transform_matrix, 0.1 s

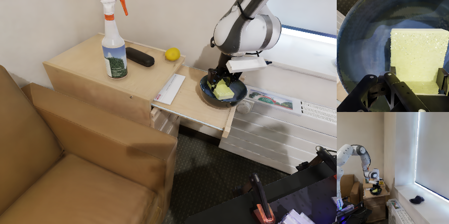R 585 -31 5, 2 1 -100, 9 100 1, 58. Camera 72 415 476, 66 -29 -70, -34 -94 6
matrix: -0.996 0.087 0.025 0.585 0.087 0.996 0.010 -0.031 -0.024 0.012 -1.000 0.005; gripper: 0.058

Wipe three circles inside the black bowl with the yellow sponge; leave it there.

matrix: -0.995 0.103 0.002 0.576 0.103 0.995 0.000 0.003 -0.002 0.000 -1.000 0.003; gripper: 0.018
